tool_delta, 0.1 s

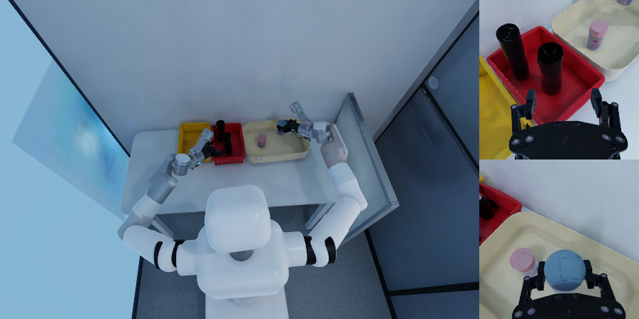R 212 1037 825, -54 54 65, 77 0 64, 49. L -126 1027 682, 51 50 70, 81 -1 -59, 69. Camera 1220, -1 86 51, 100 2 0

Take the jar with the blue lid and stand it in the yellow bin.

R501472497508500495489 L497504499494499504501
